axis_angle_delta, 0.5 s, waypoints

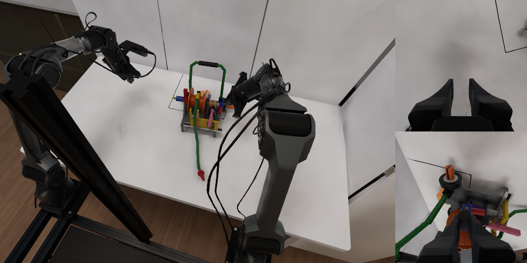R 447 -137 144, 25 47 -85, -94 -8 -32, 15. L 448 270 145, 23 -5 -97, -25 -97 -1, 23. Camera -159 -195 799, 55 16 -82, 29 -96 0

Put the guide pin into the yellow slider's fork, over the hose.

right gripper: 0.0
left position: -1.3 5.6 -1.3; rotation: 0.22 0.24 -0.94 5.5; gripper: 2.4
